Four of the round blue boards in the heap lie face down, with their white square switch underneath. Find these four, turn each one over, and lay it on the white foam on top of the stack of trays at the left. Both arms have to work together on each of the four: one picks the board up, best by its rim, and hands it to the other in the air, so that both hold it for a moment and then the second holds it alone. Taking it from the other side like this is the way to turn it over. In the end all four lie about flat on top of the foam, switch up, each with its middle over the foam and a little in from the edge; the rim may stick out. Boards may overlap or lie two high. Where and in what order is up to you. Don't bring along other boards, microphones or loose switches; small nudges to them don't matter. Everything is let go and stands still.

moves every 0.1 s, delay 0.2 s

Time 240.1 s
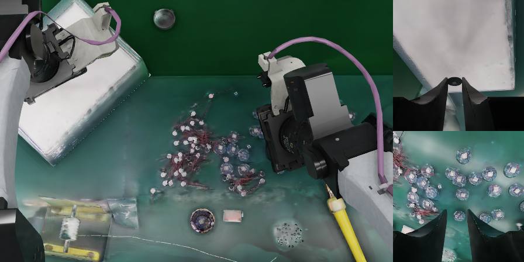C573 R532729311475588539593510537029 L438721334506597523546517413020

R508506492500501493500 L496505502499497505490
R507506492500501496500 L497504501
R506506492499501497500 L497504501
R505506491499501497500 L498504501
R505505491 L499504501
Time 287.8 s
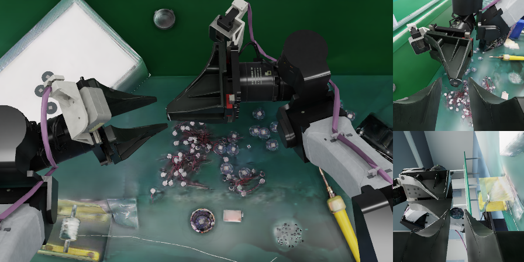C573 R490698317400503497503600493019 L489691314593500537537500407037

R500486499504500501490 L504501501
R500493500 L503500501
hold
hold
hold
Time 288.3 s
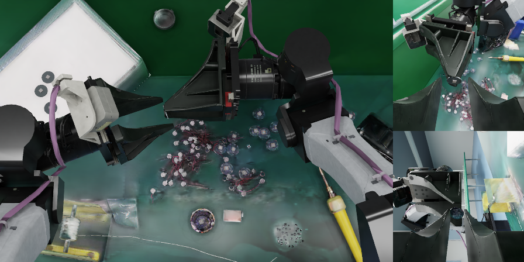C573 R489693317400502498502600496019 L491692314593500537537499407037

hold
hold
hold
hold
hold
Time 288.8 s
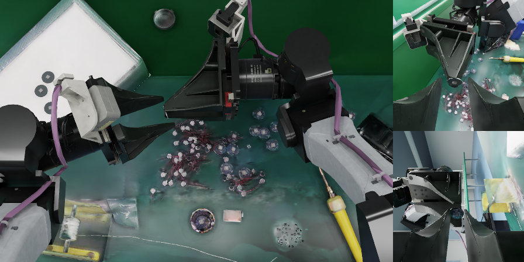C573 R489693317400502498502600497019 L491692314593500538538499407037

hold
L500500498
L500500498500501500492
L500500498500501500492
L500500498500501500484
L500500498500500500484
